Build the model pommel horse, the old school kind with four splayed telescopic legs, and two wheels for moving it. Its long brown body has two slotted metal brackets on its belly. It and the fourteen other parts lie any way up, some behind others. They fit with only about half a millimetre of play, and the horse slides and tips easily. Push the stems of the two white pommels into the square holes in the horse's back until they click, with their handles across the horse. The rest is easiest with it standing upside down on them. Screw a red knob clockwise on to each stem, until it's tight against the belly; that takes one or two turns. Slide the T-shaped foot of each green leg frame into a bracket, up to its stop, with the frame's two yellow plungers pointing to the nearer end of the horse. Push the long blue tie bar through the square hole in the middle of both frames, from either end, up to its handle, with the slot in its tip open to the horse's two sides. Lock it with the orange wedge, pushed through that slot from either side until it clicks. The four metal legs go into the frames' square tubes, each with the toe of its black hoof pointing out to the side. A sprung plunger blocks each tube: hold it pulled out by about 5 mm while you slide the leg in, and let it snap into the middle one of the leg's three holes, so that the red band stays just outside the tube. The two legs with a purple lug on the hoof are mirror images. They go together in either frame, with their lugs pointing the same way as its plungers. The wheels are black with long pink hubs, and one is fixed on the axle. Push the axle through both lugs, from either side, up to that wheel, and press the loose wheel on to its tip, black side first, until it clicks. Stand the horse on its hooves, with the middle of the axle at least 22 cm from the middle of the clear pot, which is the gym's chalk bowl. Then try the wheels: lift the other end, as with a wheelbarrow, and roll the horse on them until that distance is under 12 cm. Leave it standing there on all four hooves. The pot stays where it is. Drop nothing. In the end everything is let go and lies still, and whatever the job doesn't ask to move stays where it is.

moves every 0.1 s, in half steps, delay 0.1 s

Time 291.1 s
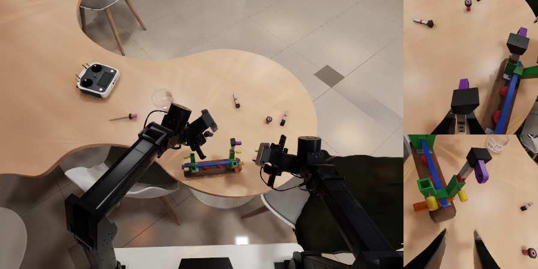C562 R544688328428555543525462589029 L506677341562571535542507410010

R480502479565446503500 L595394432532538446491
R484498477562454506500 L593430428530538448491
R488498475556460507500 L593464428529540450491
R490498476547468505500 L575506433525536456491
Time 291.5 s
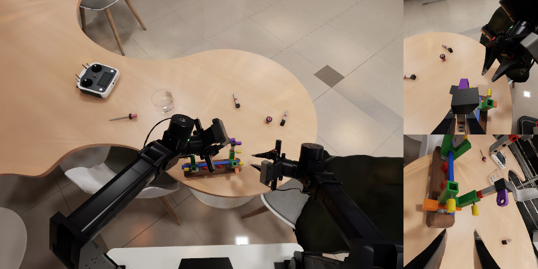C562 R542689325417540539504435576029 L520666329584546528526512404010

R493498478540472505500 L560520437521532461491
R495498479533478505500 L536522464516520472491
R496498481528482505500 L522520489512510482491
R496498488517488504500 L509510501507502490491
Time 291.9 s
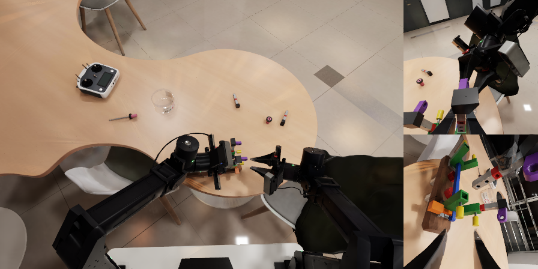C562 R541688321411529534495418556029 L529673319595527517512518402010

R498500492508494503500 L506496502505502493491
R499502494 L506488502503502495491
R499502494 L506492502
R499500494 L506492502
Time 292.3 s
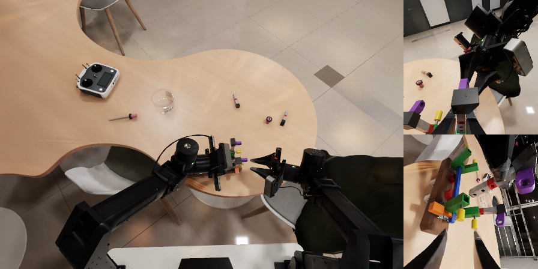C562 R541688321410528534494416553029 L529674319595526517512519403010

R499500494 L504492501
R499500494 L503492502
L502494501
hold
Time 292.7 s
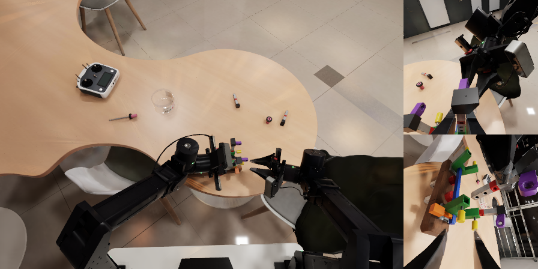C562 R541688320409527533494416553029 L530673319596524516512520403010

hold
hold
R482506505
R465510512
R462512517
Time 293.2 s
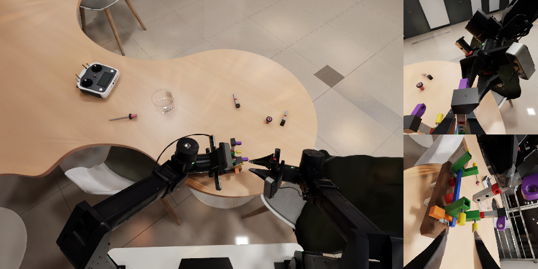C562 R537689320409526531494415553029 L530673319596524516512520403010

R470512519
R480510515
R485508514
R493506510
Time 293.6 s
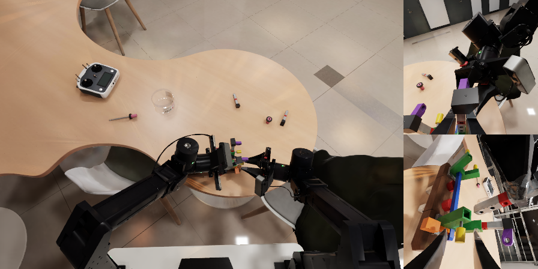C562 R533690322409526531494415553029 L530673319596524516512520403010

R497504508
R501504506
R501504506
R501504506
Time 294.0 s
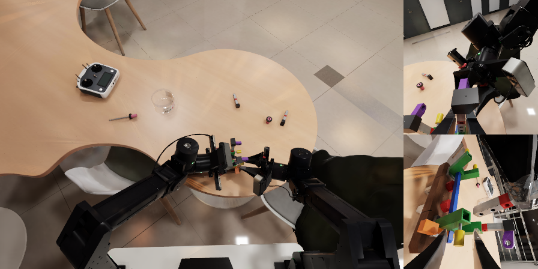C562 R532690323409526532494415553029 L530673319596524516512520403010

R501504506
R501502503
hold
hold
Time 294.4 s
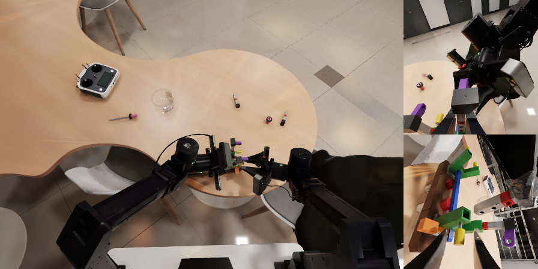C562 R532691323409527533494416553029 L530673319596524516512520403010

hold
R500500500501500498470
R500500500501500498470
R500500500501500498483
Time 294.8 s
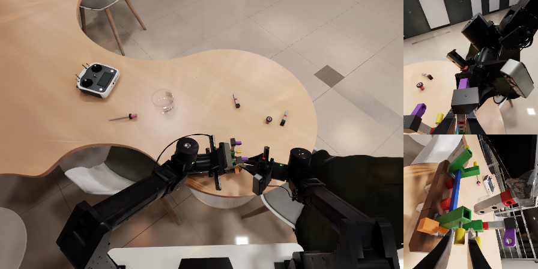C562 R532691323409527533494416553011 L530673319596524516512520403010

R500500500500500500489
R500500500500500500490
R500500500500500500490
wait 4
L500504500
L502506501502500501491
L502510501
L501514503
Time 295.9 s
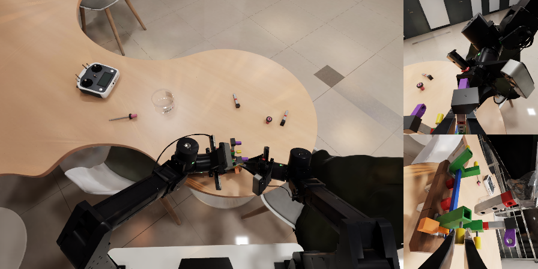C562 R532691323410527533494416553011 L530673319596524516512520403010

L499514502
L499512502
L499510502
L499510502
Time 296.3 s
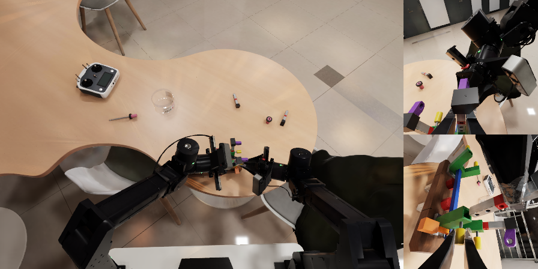C562 R532691323410527533494416553011 L530675319596524516512520403010

L499510502
L500510500
L500510500
L500510500
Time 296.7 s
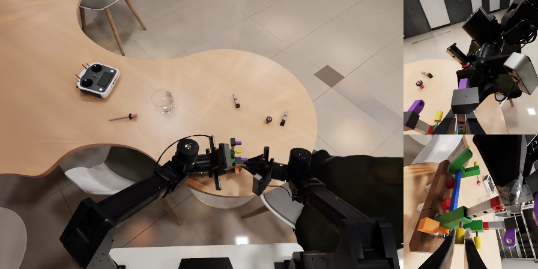C562 R532691323410527533494416553011 L530676320596524517512520403010

L499512502
L499512502
L499510502
L499510502
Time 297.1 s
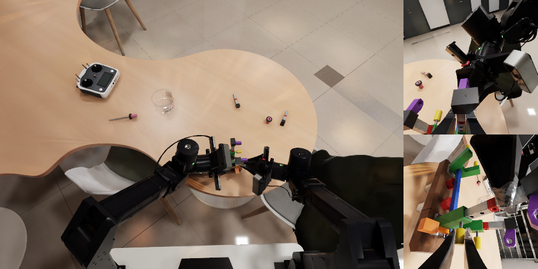C562 R532691323410527533494416553011 L530677320596523516511520403010

L500510500
L500510500
L499508502
L499506502
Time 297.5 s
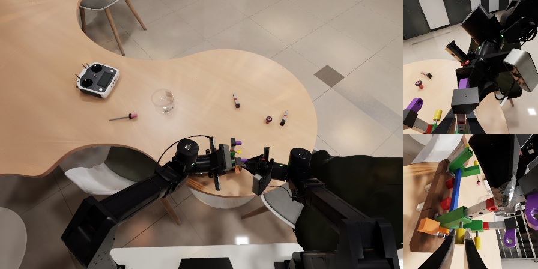C562 R532691323410527533494416553011 L530677320596523516511520403010

L499506502
L499506502
hold
hold
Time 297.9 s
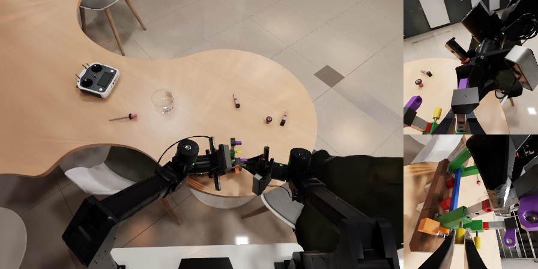C562 R532691323410527533494416553011 L530678320596524516512520403010

R504500501
R509500501
R512498501
R510500500
R506500499
hold
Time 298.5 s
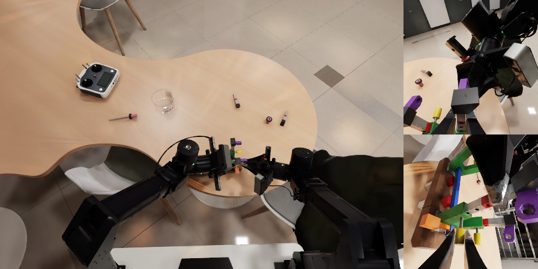C562 R534691324410527533494416553011 L530678320596524517512520403010

hold
hold
hold
hold
hold
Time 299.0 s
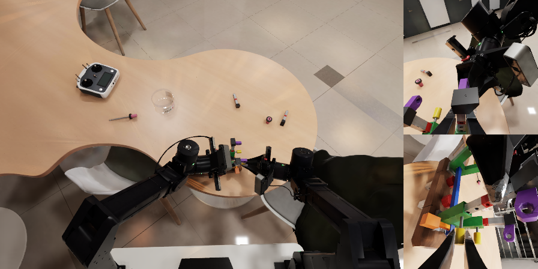C562 R534691323410527533494416553011 L530678320596524516512520403010

L501506503
L499516504
L501522506
L498520506
L499514504
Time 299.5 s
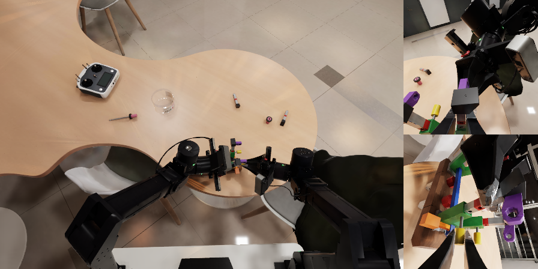C562 R534691323409527533494416554011 L530682320595525516512519403010

L499510504
L499506504
hold
hold
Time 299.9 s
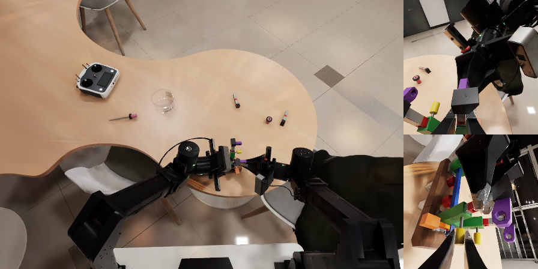C562 R534691323409527533494416554011 L530683321596525516512519403010

hold
R502500501500500500514
R502500501500500500512
R500500500500500500510
